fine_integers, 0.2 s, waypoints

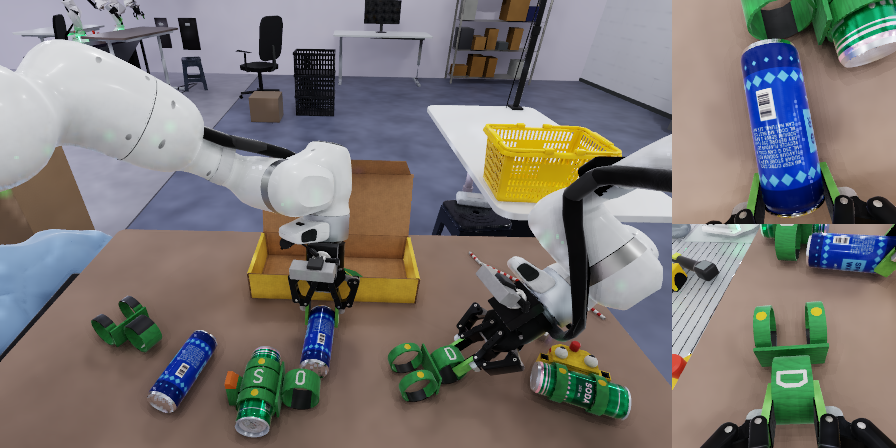R 320 -206 42, -18 77 -62, 97 23 0, 34. L 420 35 26, -36 3 -93, 8 100 0, 54. Camera -113 2 595, 84 1 -54, 2 -100 1
32015,-20626,4171,-14532,-18270,-7064,3446,41992,3464,2575,-1177,-27699,-221,5365

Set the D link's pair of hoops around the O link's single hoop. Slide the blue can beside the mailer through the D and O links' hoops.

32013,-20637,4173,-14528,-18255,-7080,0,41985,3462,2575,-1171,-27697,-221,6865
